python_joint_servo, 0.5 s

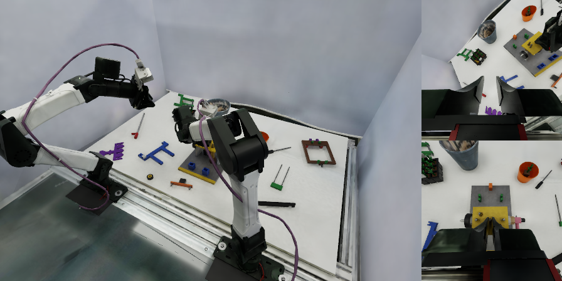R joints 57 103 69 -11 48 37, 332 6 117, 88 0 -48, -1 -100 0, 7. L joints -7 48 54 -31 17 31, 284 240 266, 83 -39 -41, -54 -76 -36, 32. Camera -290 -340 692, 68 37 -63, 47 -88 -1
right.servo_j([0.996, 1.805, 1.198, -0.185, 0.834, 0.645])
right.gripper.move(0.007)
left.servo_j([-0.121, 0.845, 0.941, -0.536, 0.295, 0.546])
left.gripper.move(0.032)

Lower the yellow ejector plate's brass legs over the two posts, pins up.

right.servo_j([0.997, 1.813, 1.193, -0.178, 0.836, 0.650])
right.gripper.move(0.000)
left.gripper.move(0.033)
